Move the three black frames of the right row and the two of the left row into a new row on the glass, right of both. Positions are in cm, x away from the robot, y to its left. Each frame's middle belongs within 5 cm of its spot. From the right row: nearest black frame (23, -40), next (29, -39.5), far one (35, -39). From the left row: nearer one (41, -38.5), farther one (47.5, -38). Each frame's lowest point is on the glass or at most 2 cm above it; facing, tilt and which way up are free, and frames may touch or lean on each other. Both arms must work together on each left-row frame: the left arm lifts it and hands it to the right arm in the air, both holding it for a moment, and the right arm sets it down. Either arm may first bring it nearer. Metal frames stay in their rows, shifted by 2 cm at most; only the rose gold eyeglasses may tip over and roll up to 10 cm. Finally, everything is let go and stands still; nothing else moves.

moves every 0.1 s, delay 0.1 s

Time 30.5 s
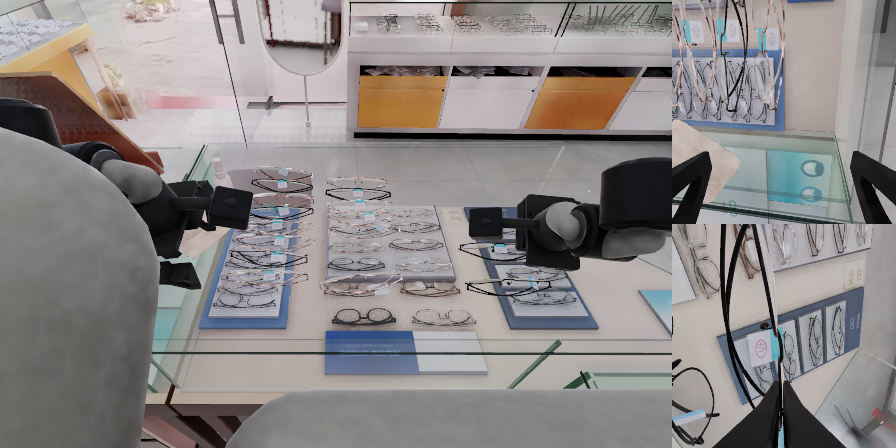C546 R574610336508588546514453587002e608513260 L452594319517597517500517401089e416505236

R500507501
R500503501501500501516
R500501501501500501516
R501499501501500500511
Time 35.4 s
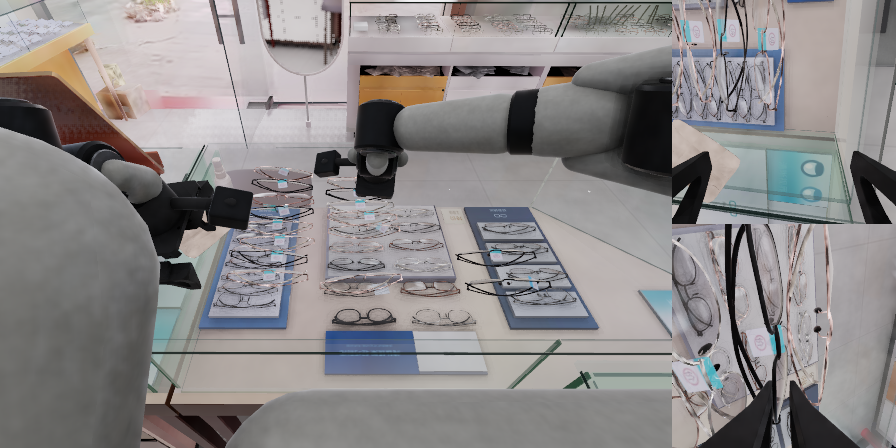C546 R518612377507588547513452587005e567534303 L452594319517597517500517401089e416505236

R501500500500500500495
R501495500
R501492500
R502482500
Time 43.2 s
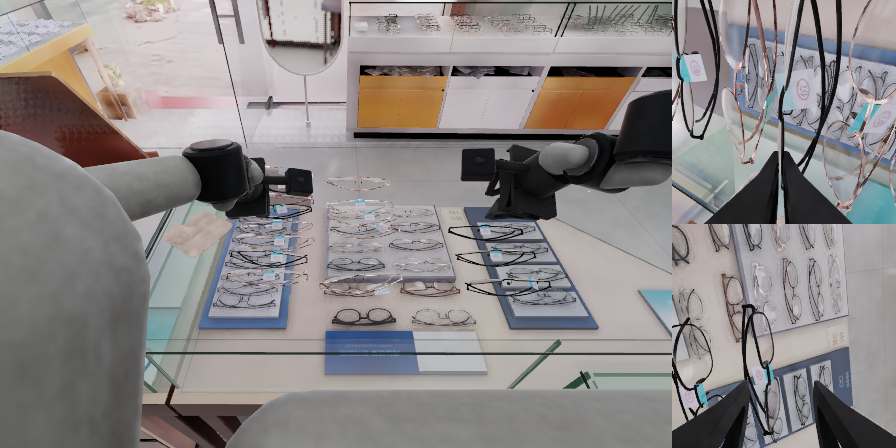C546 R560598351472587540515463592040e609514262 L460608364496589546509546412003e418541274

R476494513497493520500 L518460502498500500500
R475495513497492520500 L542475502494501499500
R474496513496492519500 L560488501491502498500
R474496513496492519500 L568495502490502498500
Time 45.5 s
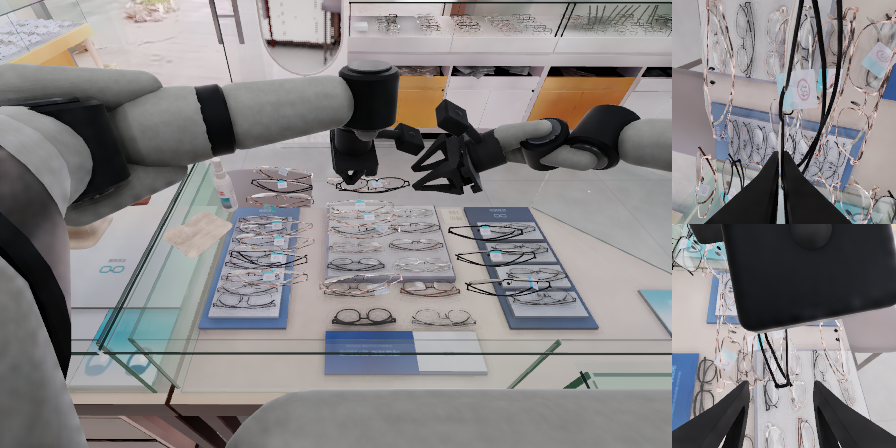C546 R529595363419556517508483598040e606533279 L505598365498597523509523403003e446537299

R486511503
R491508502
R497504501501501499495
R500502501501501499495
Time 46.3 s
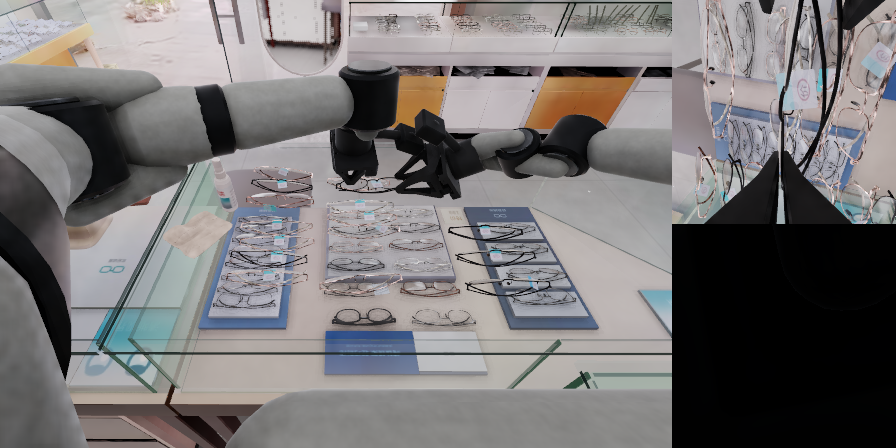C546 R525598364419556517509483598026e604535282 L505598365498597523509523403003e446537299

R500499499500500500491
R501499501501500500491
R500498501501500500491
R500499500500500500495
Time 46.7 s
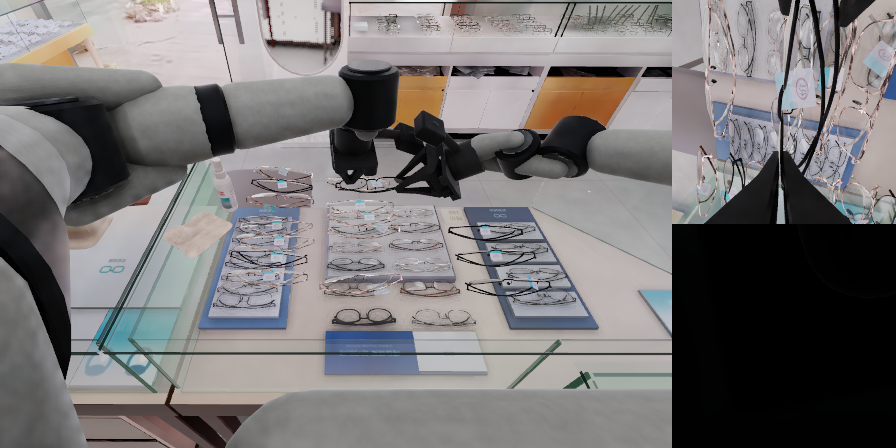C546 R525598363419556517508483598020e604535282 L504598365498597523509523403003e446537299

R500499501500500500495
R500498500500500500495
R501499500500500500505
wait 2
L500499500499501500516
L500499500499500500516
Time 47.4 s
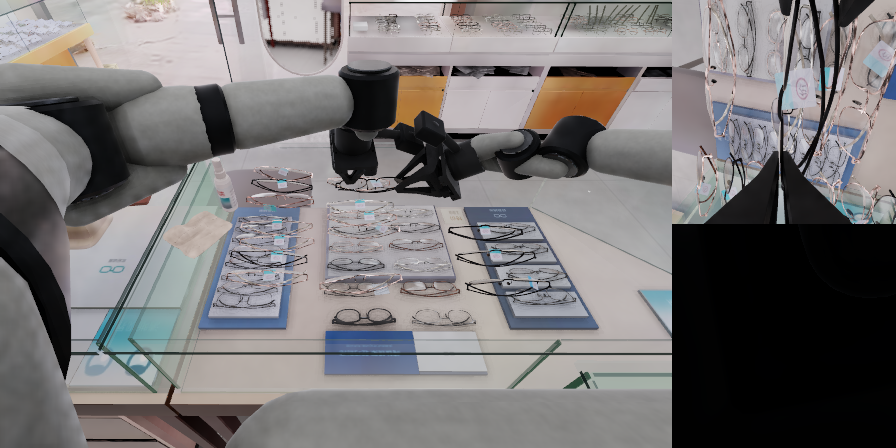C546 R525598363419556517508483598020e604535282 L505598365498597523509523403007e446537299

L500499501500500500511
L499499501
hold
hold
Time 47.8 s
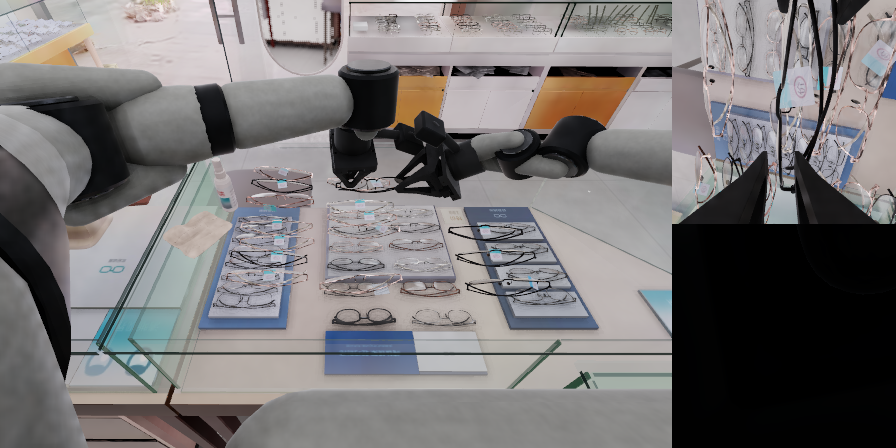C546 R525598364419556517509483598020e604535282 L504598365498597523509523403017e445537298

hold
L497495499
L493491497
R514499500 L482487497
R528499500 L477486495
R547500502 L463495506504502500500
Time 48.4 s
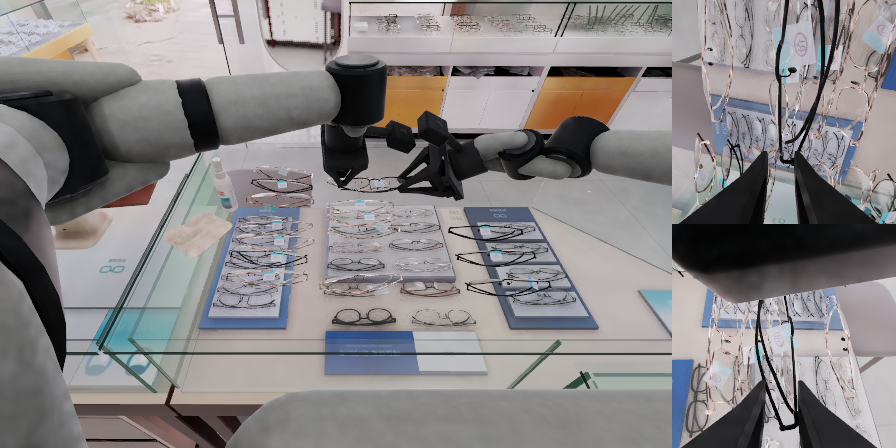C546 R530599363419556517509483598020e605535281 L498595364498597522509522403017e440536295

R556499502 L453504517509504500500
R560499502 L446512521510504500500
R559499501 L445516519509504501500
R557499500 L447513520510505501500
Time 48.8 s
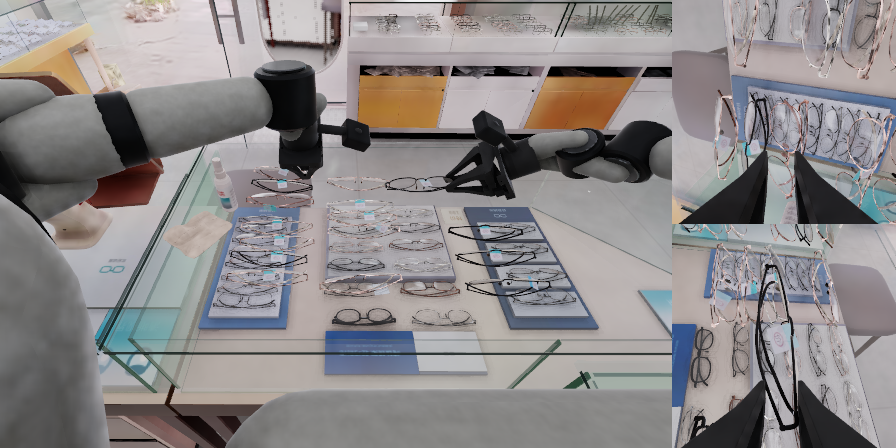C546 R554599365420557517508482598020e609535276 L479598372500594534503534406017e429537287

R557498500 L448510521511505500500
R549508500 L453514520508504500500
R540516500 L459519518506502501500
R519525498 L478518512504501501500
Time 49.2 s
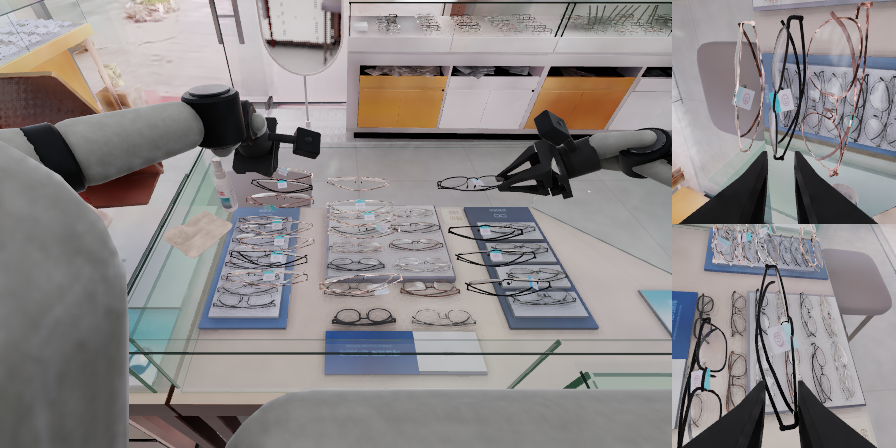C546 R577603365420557519510482598020e610539275 L460604380503589546496546411017e422540280

R503527498 L494514508
R495521499 L502505505
R495513500 L502499504
R497506500 L501497503
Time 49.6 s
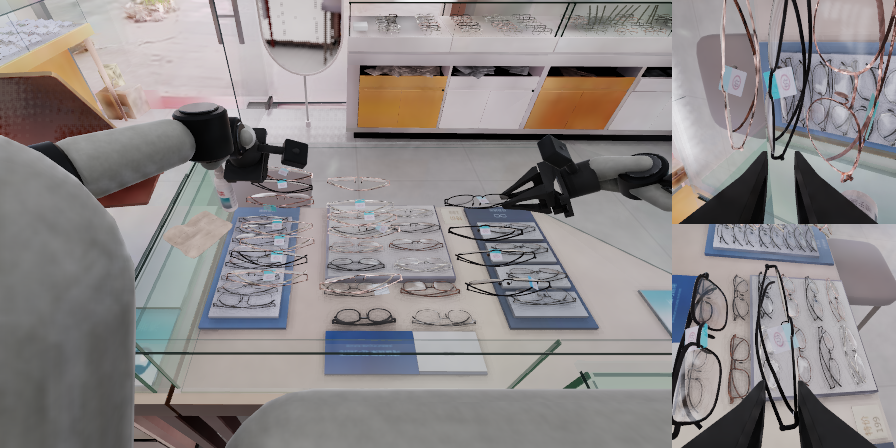C546 R577611365420557518510483598020e610544277 L459607381503589546496546411017e421542280

R498503500 L501497502
R497500501501499500526 L500497502
R498499501501500500526 L500497502
R498498501501500501517 L500498502
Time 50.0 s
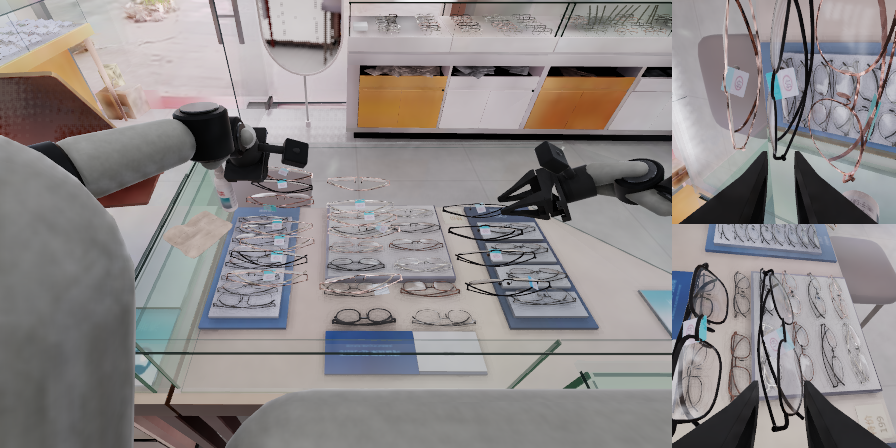C546 R577612364420557517509483598043e609545277 L459607382503588547496547412017e422542280

R498497501
R498498500
R498497501
R498498501
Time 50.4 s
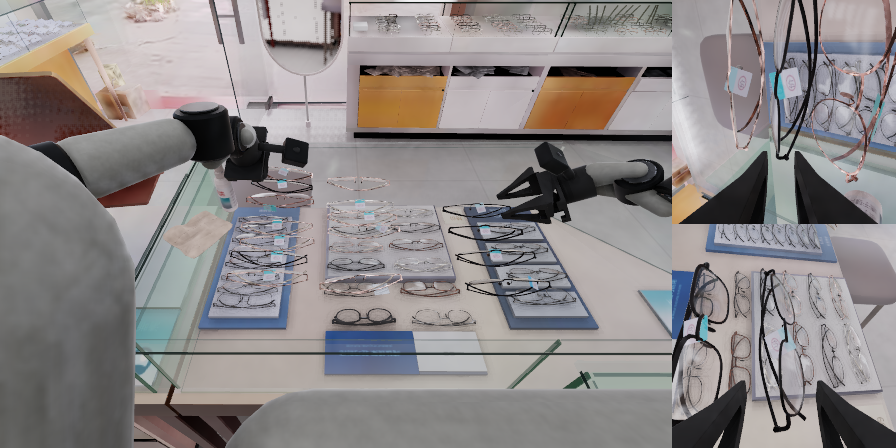C546 R577612365420557517509483598044e610545277 L460607382503588547496547412017e422542280

R505492499
R511487497
R521480496
R526475495
R522466496
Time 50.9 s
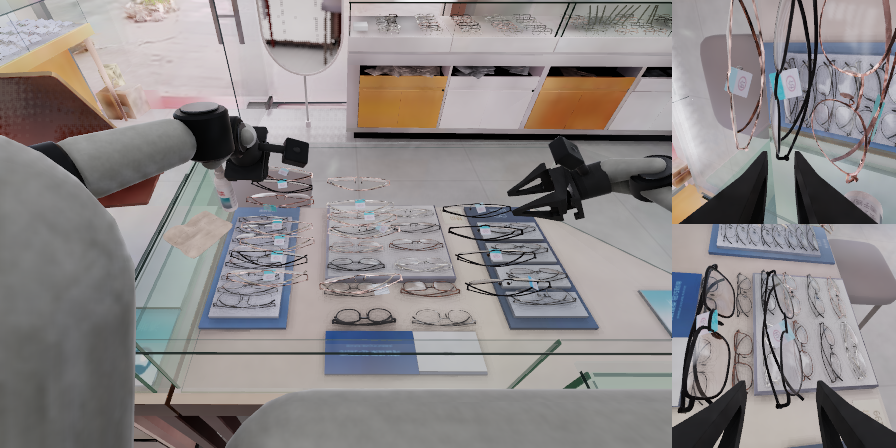C546 R583607363419556517509484598044e611542275 L460607382503588547496547412017e422542280

R518460498
R509473499
R502489500
R498499499
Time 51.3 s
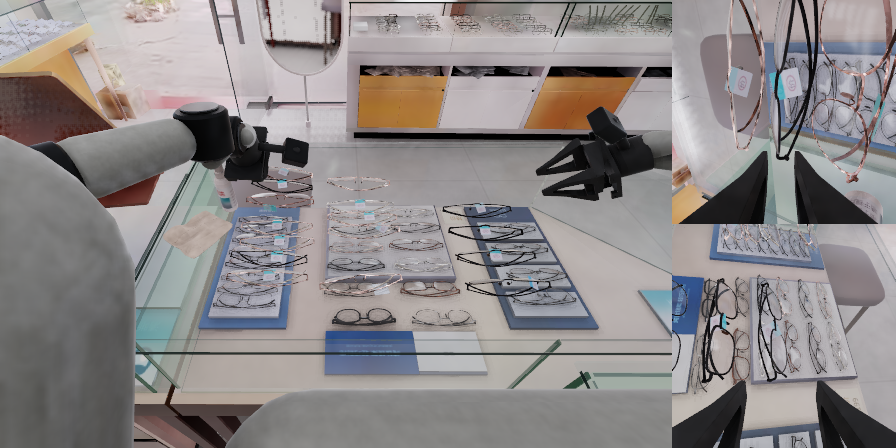C546 R589596363420556519510481598044e612537273 L460607382503588547496547412017e422542280

R498500498
R498500498
R498500499
hold
hold
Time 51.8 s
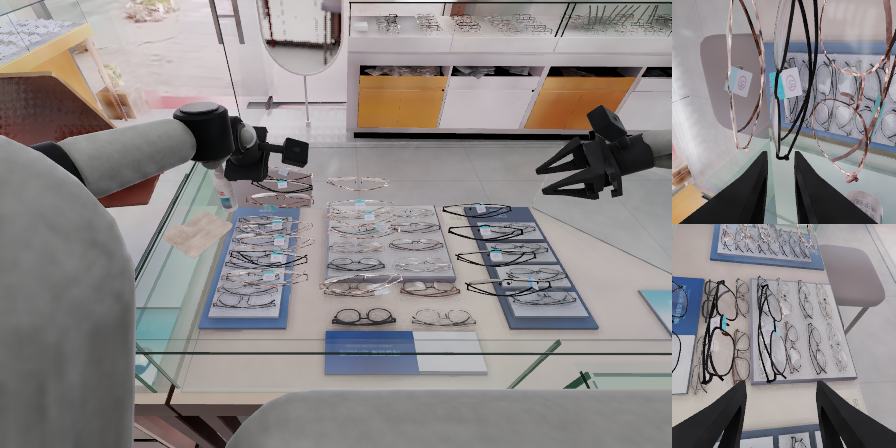C546 R588596363419556519510481598044e612537273 L460607382503588547496547412017e422543281

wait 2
L499505505
L498510510
L500513509
L503513507
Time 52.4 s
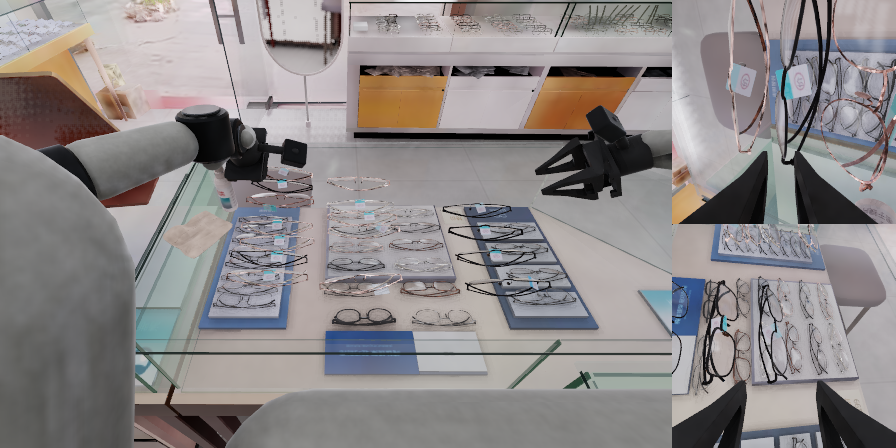C546 R588596363419556518510482598044e612537273 L459611385503588547496547412017e423545282

L503509505
L501505503
L500501502500500500495
L500499501500500500495
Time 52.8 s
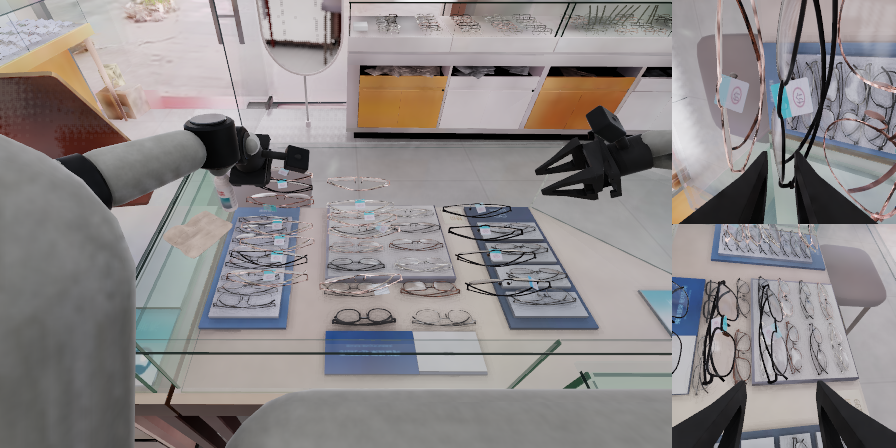C546 R588596363419556518510482598044e612537273 L459613386503588547496547412016e424547283

L500499500500500500493
L500499500500500500495
L500499500500500500495
L500499500500500500495
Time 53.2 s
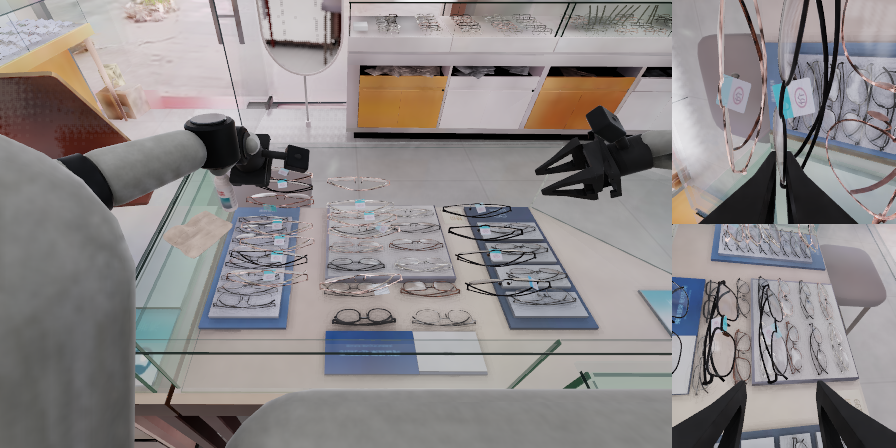C546 R588596363419556518510482598044e612537273 L459613387503588547496547412005e425547284

L501496499
L500492499
R487498503 L500477500
R473497506 L501466499
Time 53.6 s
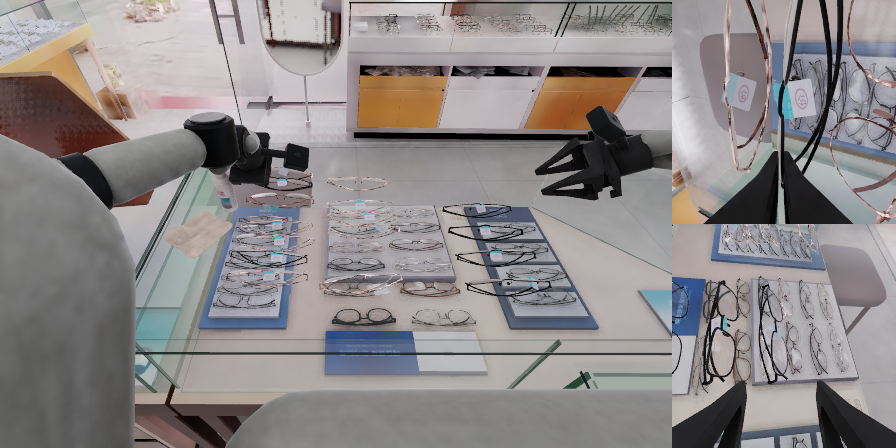C546 R587597362419556517509484598044e612537273 L459612386503588547496547412003e425546284

R457493512 L513459499498500500506
R450489517 L522460497497498500500
R445489517 L545475493494496499500
R445491516 L564489489491496499500
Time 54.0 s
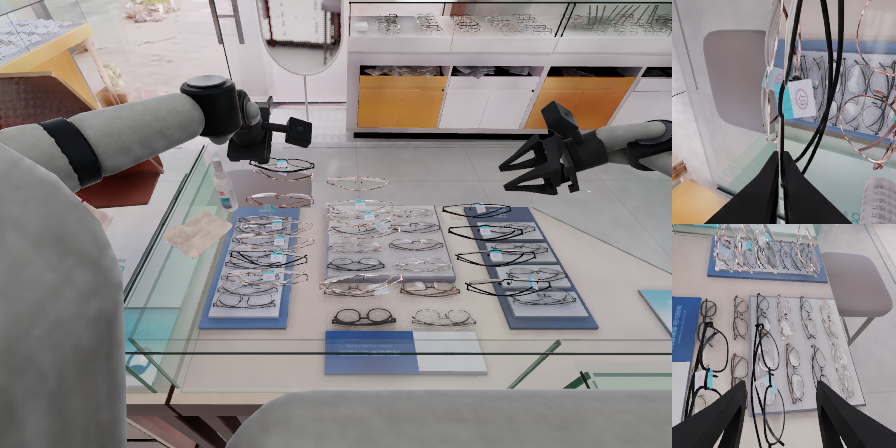C546 R567595367419556517510484598044e610536276 L464598386499590543501543410003e428541287

R445491516 L573497488489497499500
R446491517 L568497489489496499500
R450491515 L564492492491495499500
R454492513 L566492491491495500500
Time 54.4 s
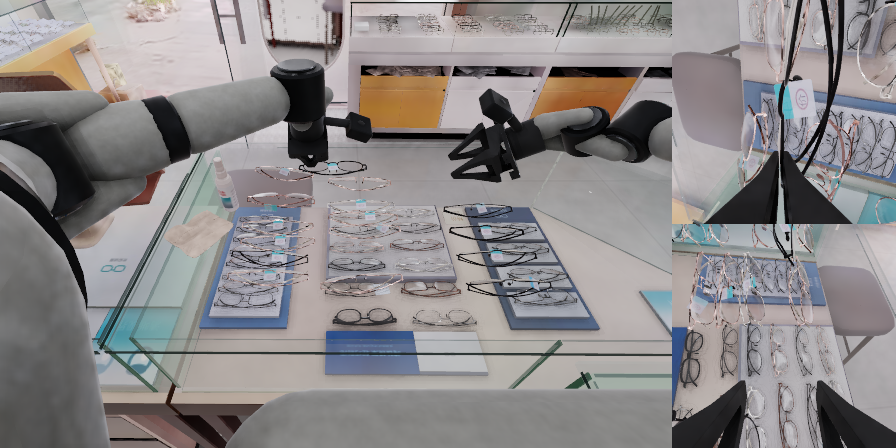C546 R545593373419556517509484598044e605536281 L492599381499596527507527404003e442541297

R469494509 L548494492494498500500
R482495507 L528495496
R496498505 L506496499
R501498504 L498498500
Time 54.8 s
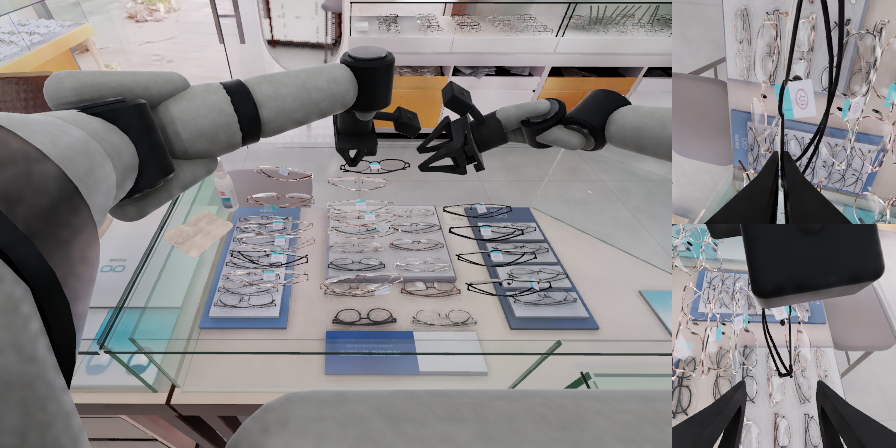C546 R536592375418556516508484598044e602536285 L506598379499597523508523403003e453540302

R502498503 L498498499
R502498503 L498498500
R502498502 L498498500
R502498501 L498498500
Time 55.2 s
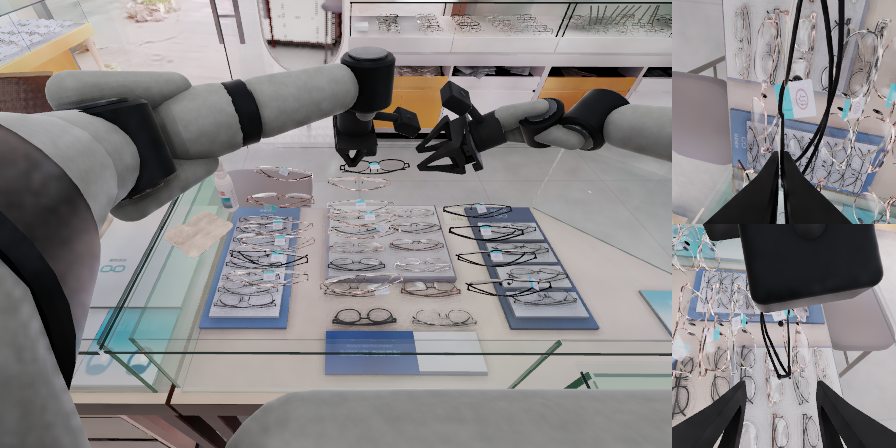C546 R536592375419556517509483598044e602536285 L506598379499597522509522403003e453540302

R501498501 L498497499
L499498500
hold
hold
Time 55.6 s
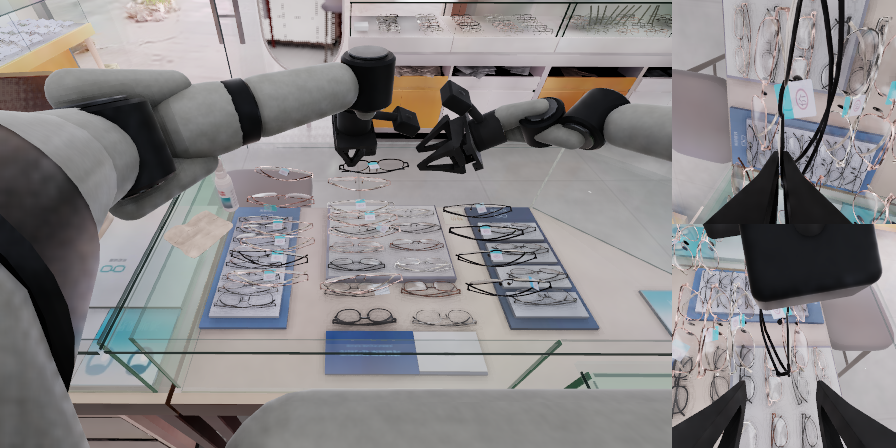C546 R536592375419556517509483598044e601537286 L505598379499597522509522403003e453539302

hold
R492504502
R485510503
R479514503
R479515503
R486513501
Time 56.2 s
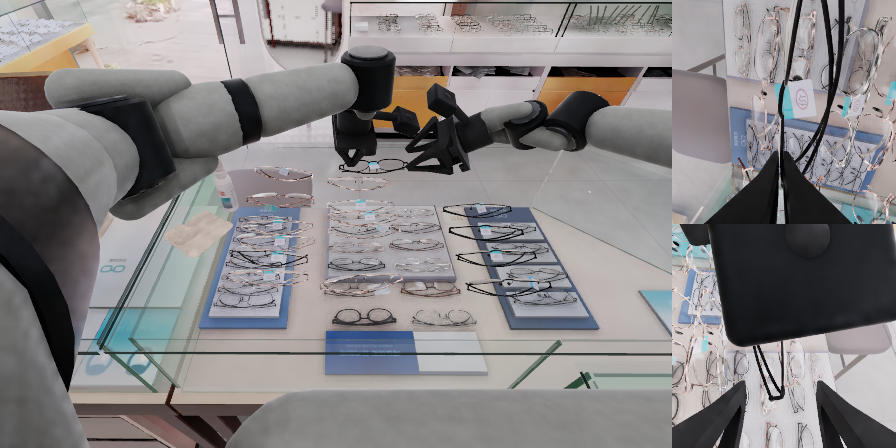C546 R529595378419556518509481598044e599539288 L505598379499597522509522403003e453539302

R490509500
R496505500499501500495
R500504500499501499495
R500503499499500500491
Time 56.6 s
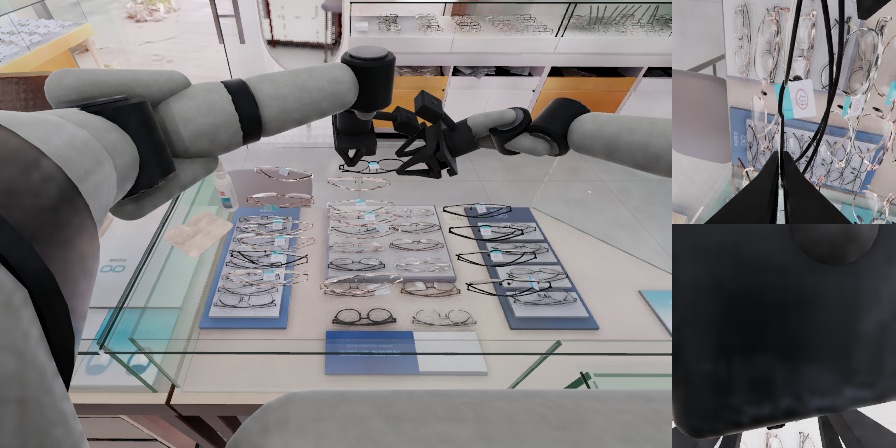C546 R527597378419556519510481598040e598540289 L505598379499597522509522403003e453539302

R499503498499500500491
R500502498499500500491
R500502498499500500491
R500501499499500500491
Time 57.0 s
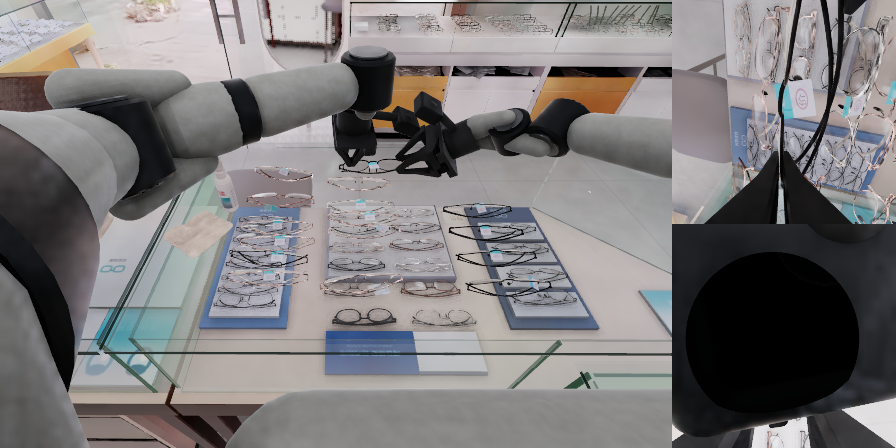C546 R527597378419556518509482598027e598540289 L505598379498597523509523403003e453539302

R500500500500500500491
R500499500500500500491
R500499500500500500491
R500499500500500500491
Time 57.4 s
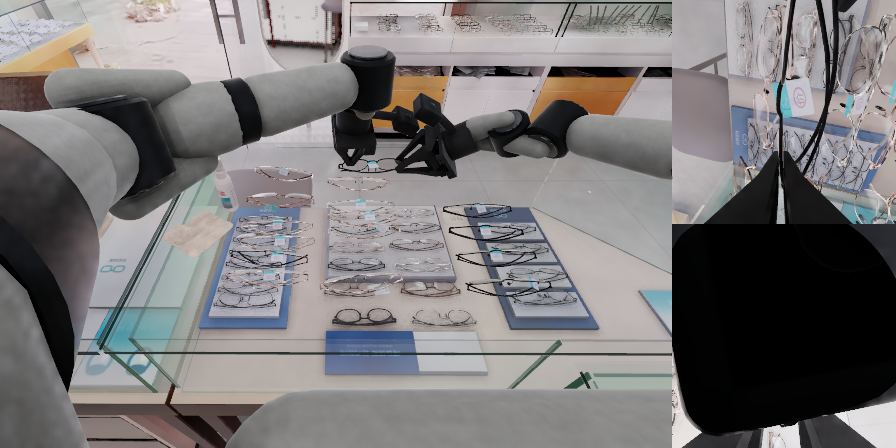C546 R527598377419556518509482598019e598540289 L505598379498597523509523403003e453539302

R500499500500500500495
R500499500500500500495
R500499500500500500495
R500499500500500500505
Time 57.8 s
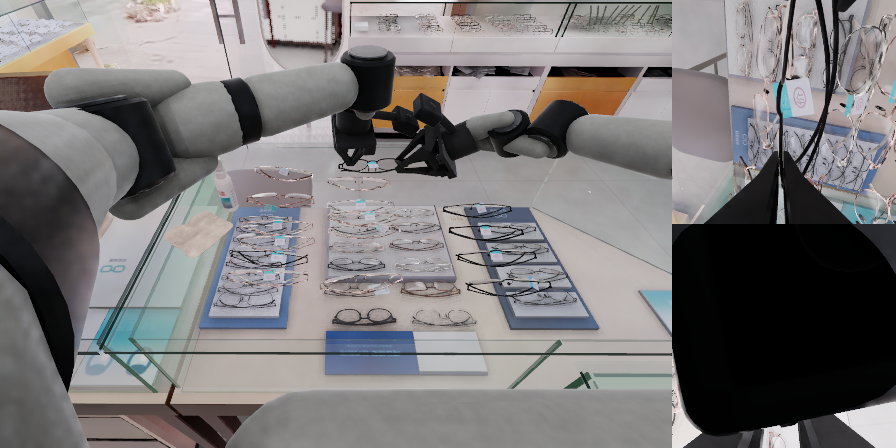C546 R527598377419556518509482598019e598540289 L505598379498597523509523403003e453539302

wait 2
L500499499500500500516
L500499499500500500516
L499499500501500500511
hold
L500498501
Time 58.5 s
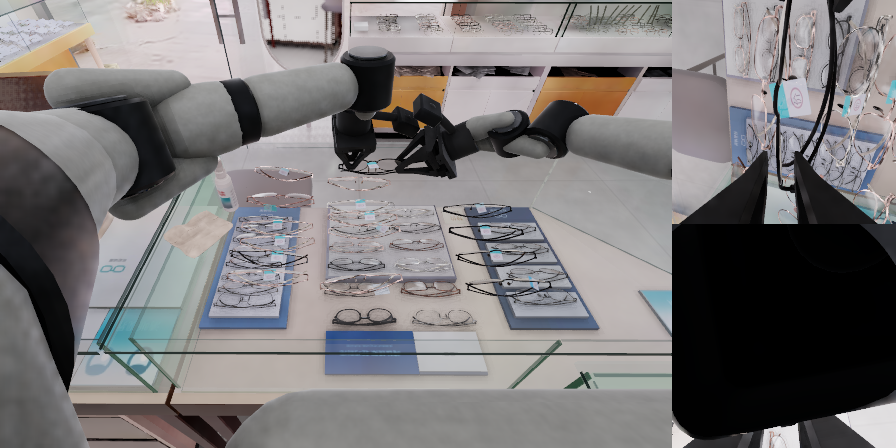C546 R527598377419556518509482598019e598541289 L505598379498597522509522403017e453539302

L500498501
L499498501
L496494500
L493491499
R514498501 L483489497
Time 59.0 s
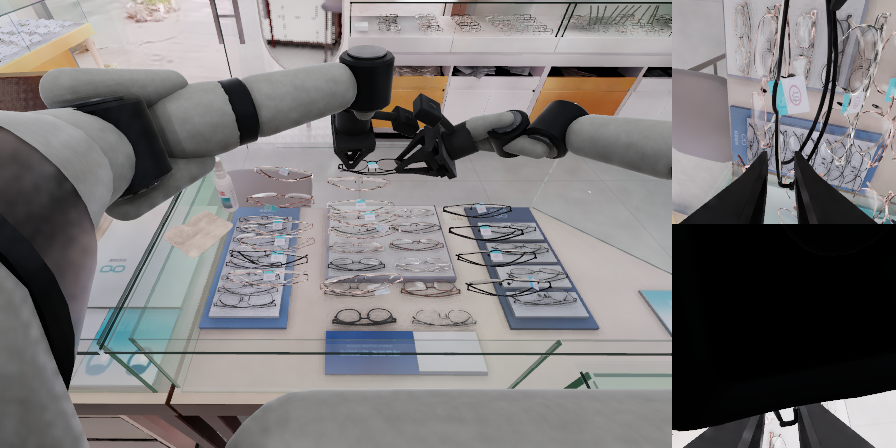C546 R527598377419556518509482598019e598540289 L504597378498597523509523403017e451539301

R528499502 L475487495
R548500503 L471490486
R556499503 L471493477
R559500503 L472496473
